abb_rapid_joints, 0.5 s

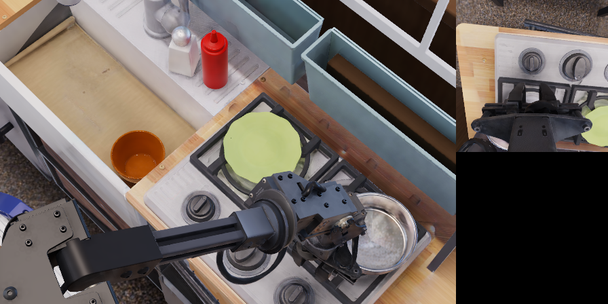R joints -17 5 27 -2 56 -24, 277 -80 67, 1 -2 -100, -13 99 -2, 20. Camera 41 -189 841, 30 32 -90, 73 -69 0
MoveAbsJ [-17.4,4.7,26.8,-1.8,55.8,-24.2], vmax, fine, tool0;
g_MoveTo 20.2;

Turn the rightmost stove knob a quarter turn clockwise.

MoveAbsJ [-20.7,7.5,34.0,-1.1,47.0,-29.2], vmax, fine, tool0;
g_MoveTo 20.6;
